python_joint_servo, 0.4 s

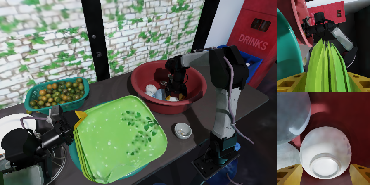R joints -8 111 80 -60 0 21, 350 -355 58, -1 1 -100, -47 -88 0, 58. L joints -5 85 26 71 73 -92, 283 129 237, 21 -98 5, -17 2 99, 47. Camera -87 117 651, 65 -36 -67, -48 -88 0
right.servo_j([-0.134, 1.939, 1.395, -1.043, 0.004, 0.363])
right.gripper.move(0.058)
left.servo_j([-0.079, 1.489, 0.461, 1.235, 1.272, -1.612])
left.gripper.move(0.047)

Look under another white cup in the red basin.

right.servo_j([-0.125, 1.917, 1.497, -1.142, 0.001, 0.386])
left.gripper.move(0.002)
